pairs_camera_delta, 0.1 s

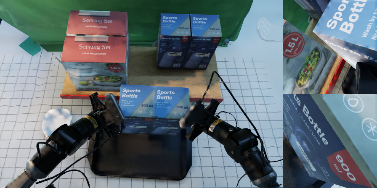R 159 59 744, -39 -29 88, 58 -82 -2, 0. L -83 44 732, 44 -32 84, 43 90 12, 0. Camera 964, 0 -44 -90

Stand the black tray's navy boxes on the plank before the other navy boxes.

R: position x=+15 y=-41 z=-58 rotation rx=+7.7 ry=-4.9 rz=+0.4 | L: position x=+59 y=-35 z=-51 rotation rx=+5.2 ry=+6.5 rz=+1.1
